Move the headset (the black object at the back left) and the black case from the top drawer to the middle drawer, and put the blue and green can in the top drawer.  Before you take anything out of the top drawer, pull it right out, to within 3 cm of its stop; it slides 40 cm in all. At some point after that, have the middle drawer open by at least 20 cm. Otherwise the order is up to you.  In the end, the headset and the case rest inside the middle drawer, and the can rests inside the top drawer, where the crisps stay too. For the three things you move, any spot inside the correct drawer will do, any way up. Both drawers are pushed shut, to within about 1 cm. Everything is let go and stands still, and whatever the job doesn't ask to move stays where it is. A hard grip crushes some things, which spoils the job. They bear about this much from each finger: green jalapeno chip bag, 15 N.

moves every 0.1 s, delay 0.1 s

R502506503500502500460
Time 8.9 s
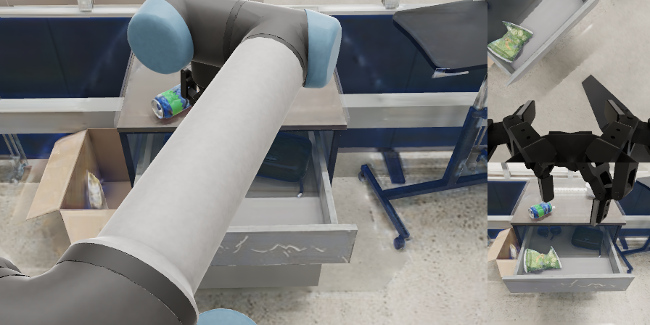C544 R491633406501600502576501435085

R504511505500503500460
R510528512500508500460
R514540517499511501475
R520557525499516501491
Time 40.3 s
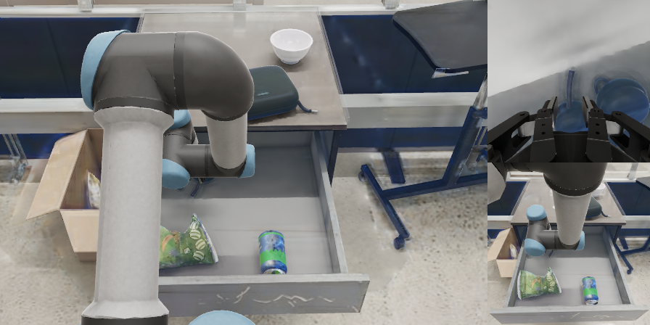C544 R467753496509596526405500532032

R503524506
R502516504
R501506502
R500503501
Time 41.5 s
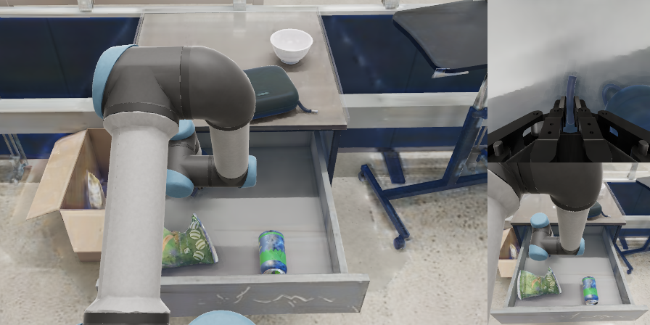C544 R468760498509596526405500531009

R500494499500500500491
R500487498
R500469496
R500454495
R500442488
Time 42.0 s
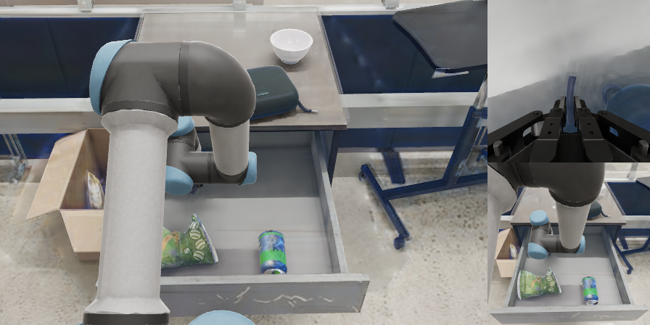C544 R468752496509596526405500531009

R500440482
R499455461
R498470446
R498485430
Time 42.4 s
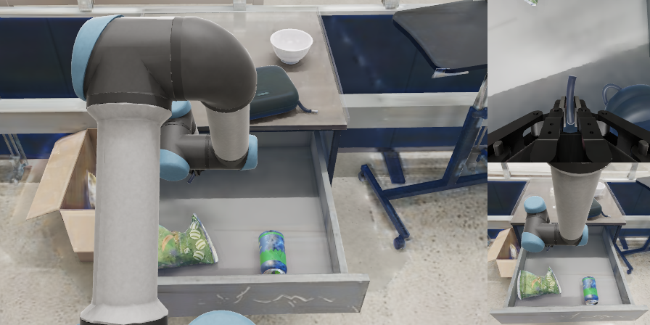C544 R467736483509596525405500531009

R497488426
R497483432
R497474441501499500491
R498453465501494500491
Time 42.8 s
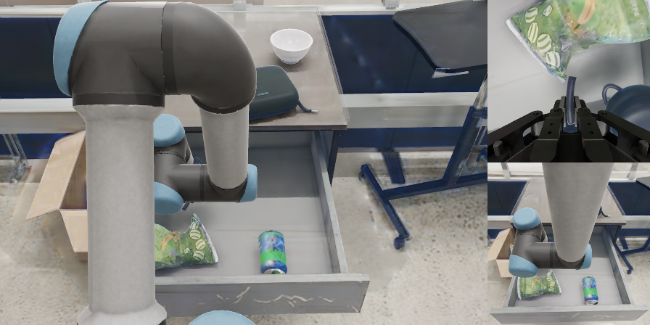C544 R466731458508596525405500531009

R498438479501489500491
R498423497501486500491
R498419501501487500491
R498427518501488500491
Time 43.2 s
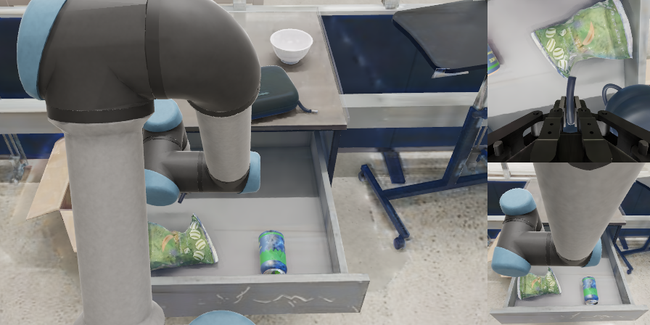C544 R466708453505596526401500517009

R497438531501490500491
R496461554501494500491
R495475568
R494491579
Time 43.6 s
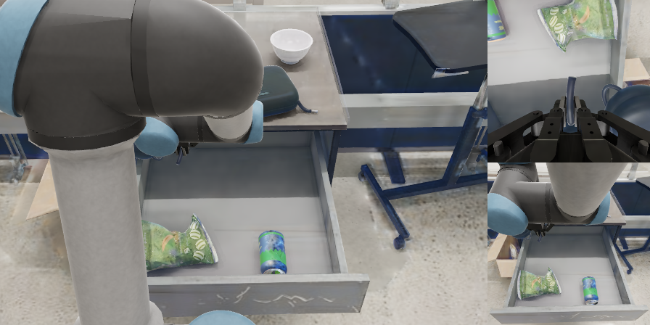C544 R464692469502596527400500508009

R494496580
R493499580
R493499580
R494500572
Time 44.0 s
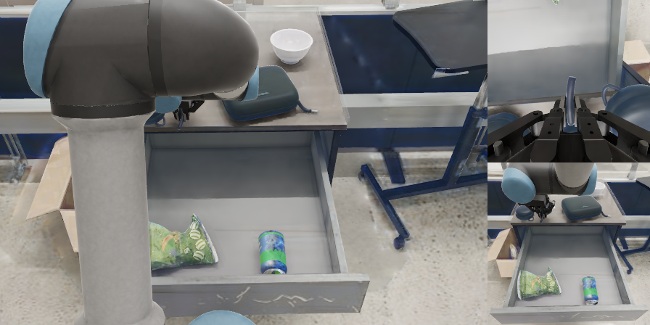C544 R462691498502596527400500508009

R495501564
R497512543
R497522528
R499528510
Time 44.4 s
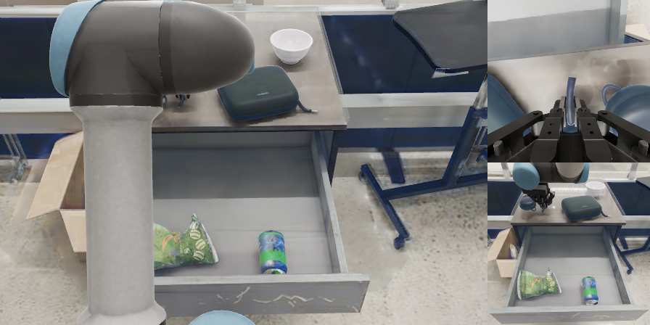C544 R461696516502596527400500508009

R499525505
R500518501
R500513501
R500506500
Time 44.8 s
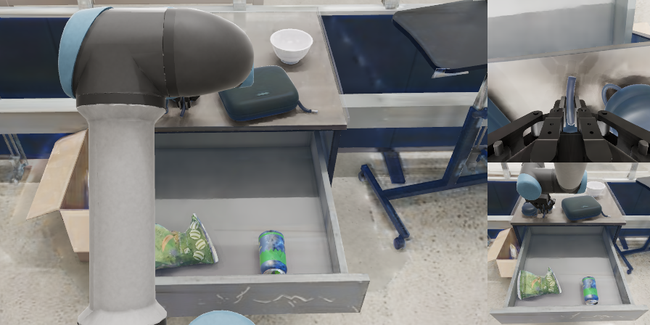C544 R461703517502596527400500508009

R500502500
hold
hold
R500499500500500500523
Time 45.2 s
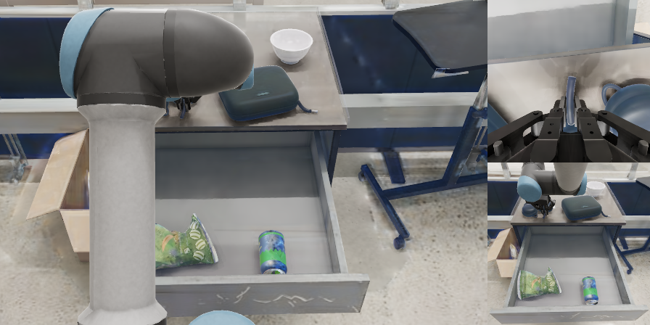C544 R461704517502596527400500508009

R500498500500500500523
R500498500500500500523
R500498500501500500511
R500498501
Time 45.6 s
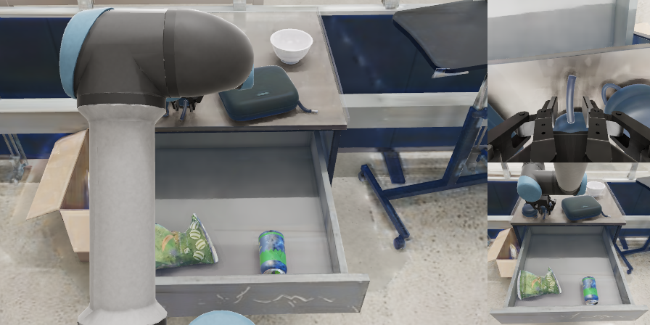C544 R461704517502596527400500508032

hold
R500498500
hold
hold
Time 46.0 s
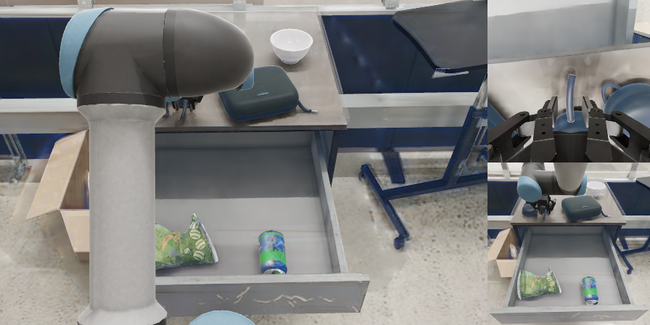C544 R461704517502596527400500508032

R500493499
R499487497
R499474490
R499466485
R502474471499499500468
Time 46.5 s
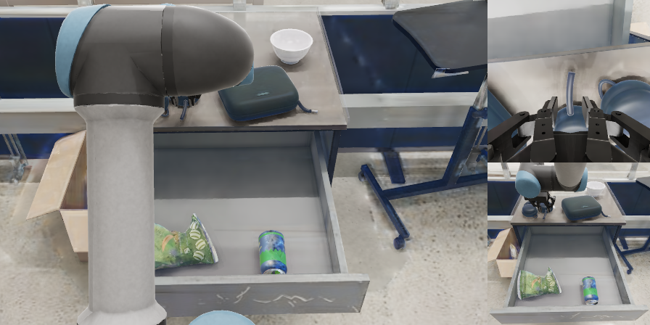C544 R461696514502596528400500508032

R503489461498499500468
R506509443497499500470
R508516435497499500486
R510523426497498500500
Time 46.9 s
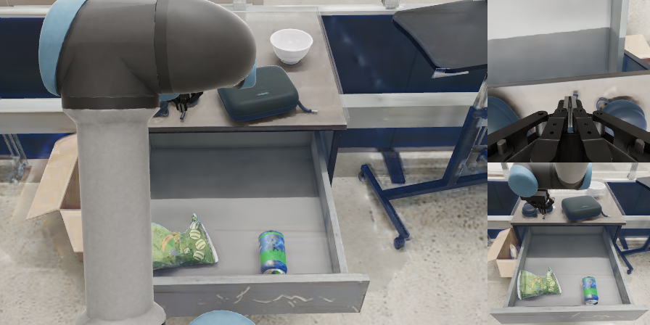C544 R462696496502597525400500507001

R510523426497498500500
R509523425496498500500
R509523426496498500499
R509523425496498500499
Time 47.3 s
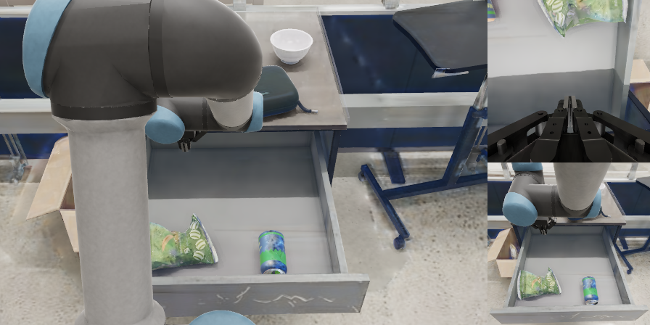C544 R466704469501598520400501504001

R510523425497498500499
R510523425497498500499
R509523426497498501499
R509524426497498501499
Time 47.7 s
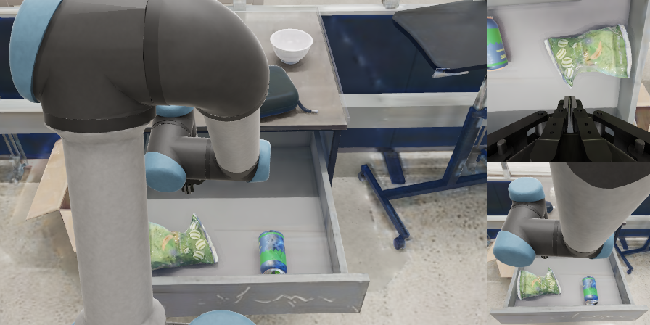C544 R469713441501599516400501502001

R509523425497498500499
R510524425496498500499
R509523425496498500499
R509524433497498500499
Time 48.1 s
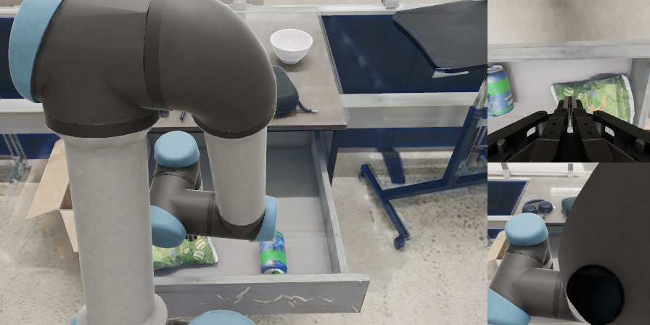C544 R473722414500599511400500499001

R507524440497498500499
R505530459
R503535473
R501542492
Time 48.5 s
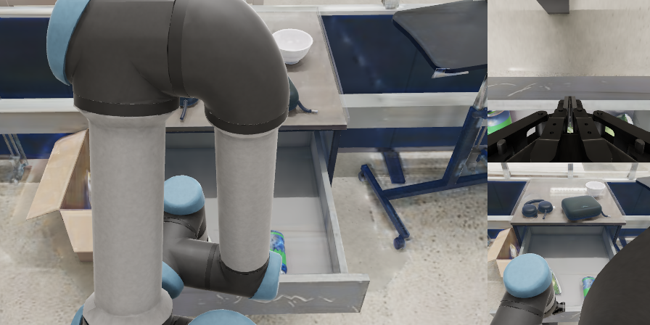C544 R475732398500600510400501497001

R500546499
R499538503
R499527501
R500512501
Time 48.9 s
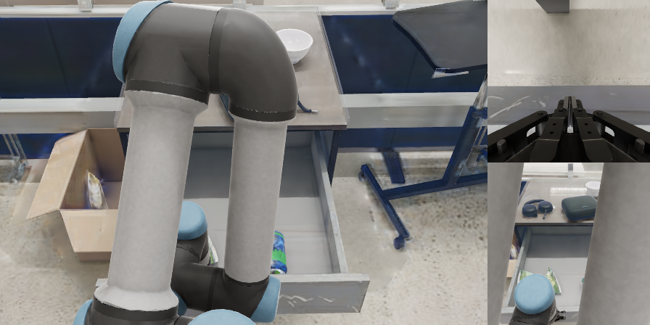C544 R475745398500600509400501497001

R500506500
hold
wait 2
R499501503
R499501507
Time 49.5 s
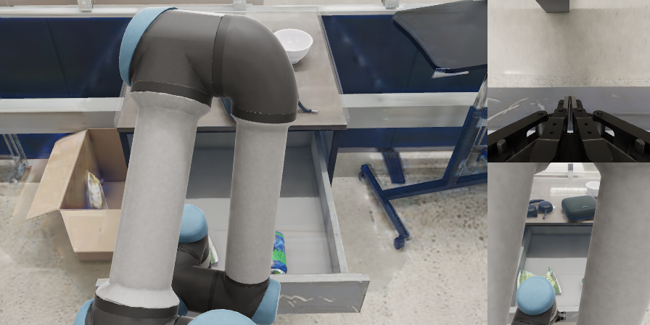C544 R475746398500600509400500497001

R499500510
R500500510
R500499510
R500500509
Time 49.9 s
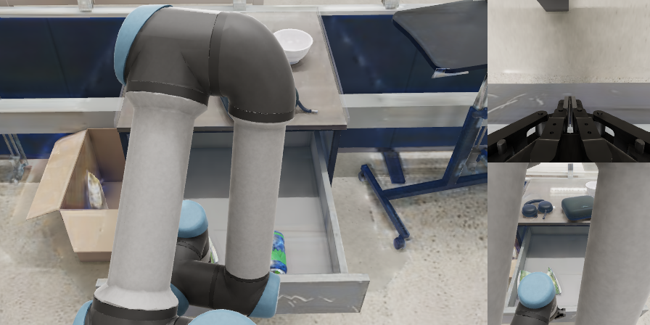C544 R475747402500600509400500497001

R499499514501500500499
R500499519503500500499
R499499532507500500499
R499500540509500500499
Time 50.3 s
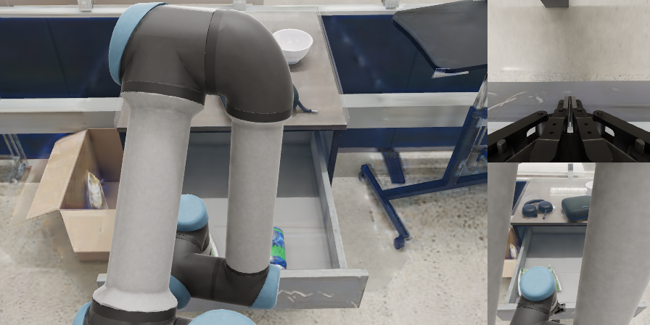C544 R475747407500599511400500497001

R498501554512500501499
R498501561513500501499
R498501567514500501499
R498501567514500500499
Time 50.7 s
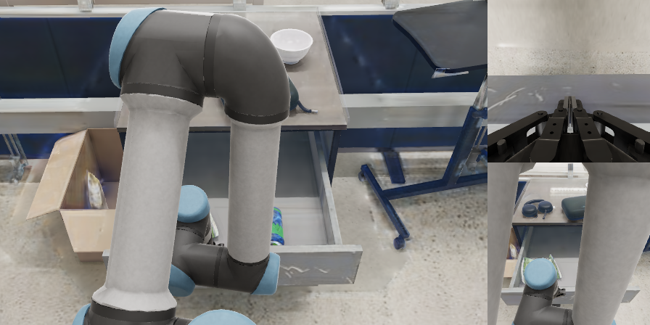C544 R474747428499596526400500497001

R498501567514500500499
R498501566514500500499
R498501566514500501499
R498501566514500501499
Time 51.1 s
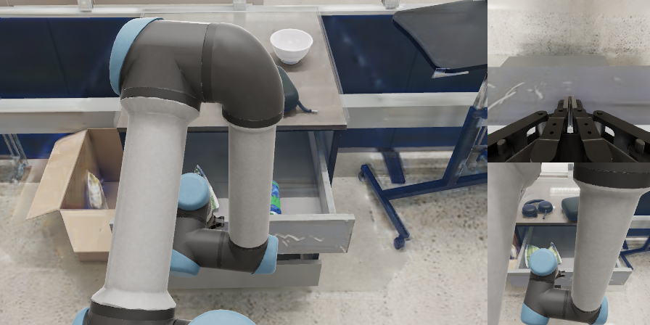C544 R473748452499590543400500497001

R498501567514500501499
R498501566514500500499
R498502564513500500499
R498502562513500500499
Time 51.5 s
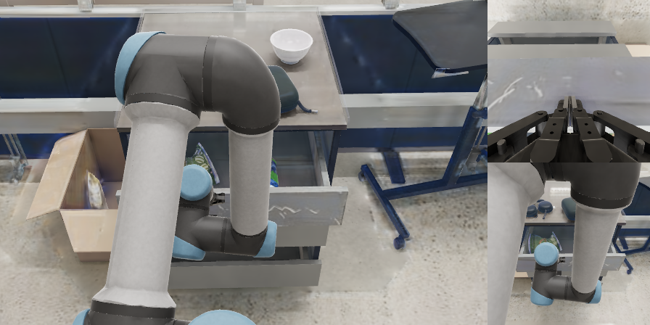C544 R473748476499582558400500497001

R498501553511500500499
R498501544509500500499
R499501530507500500499
R499501522505500501499
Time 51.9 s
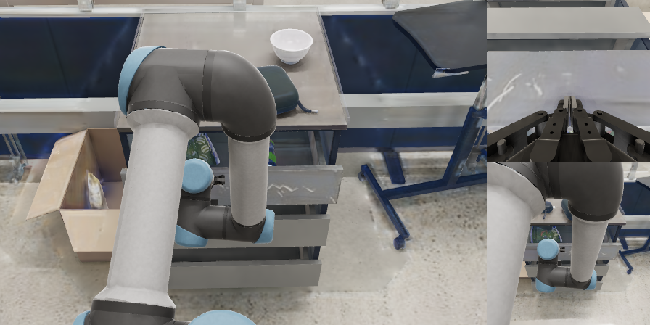C544 R472748493499574567400500497001

R499501513504500501499
R499501511503500500499
R500502506
R500502503
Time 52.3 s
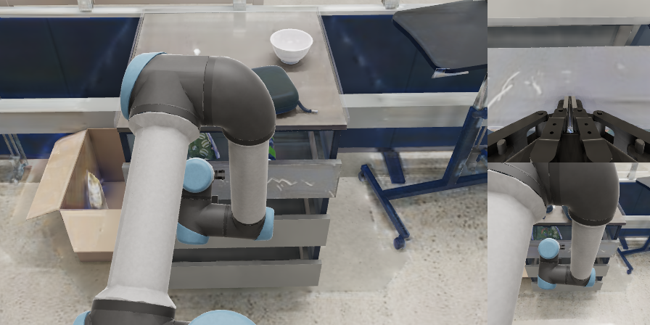C544 R472748498498571570400500497001

hold
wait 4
R500504494
R501508488
R503521480501500500499
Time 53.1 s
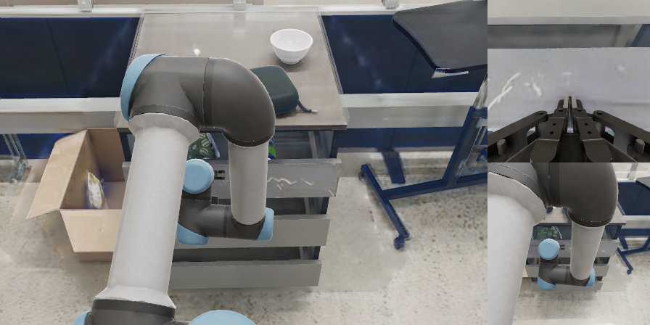C544 R472750496498571570400500497001

R506531477503500500499
R513551484506500501499
R519563493509500501499
R522573503511500501499
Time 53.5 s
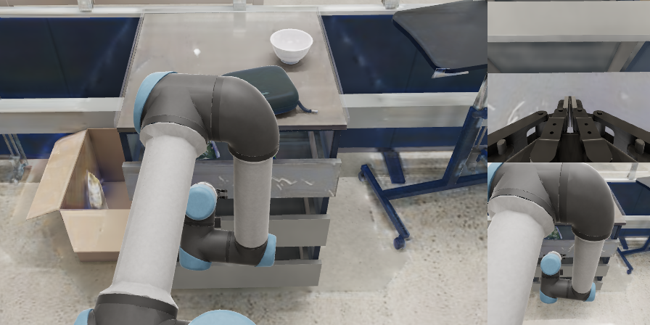C544 R476766491498566575400500497001

R521573505511500500499
R515562517507500500499
R510551526504500500499
R503538537
